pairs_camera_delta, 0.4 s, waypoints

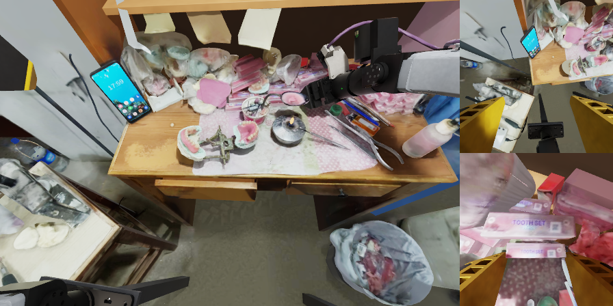R 251 -173 570, -21 -15 97, 92 -37 14, 81. L -302 -97 256, 13 3 99, 99 11 -13, 93. Camera 612, -6 -49 -87

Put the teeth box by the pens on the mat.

R: position x=+10 y=+10 z=-54 rotation rx=+0.5 ry=-0.9 rz=-1.0 grip=-7
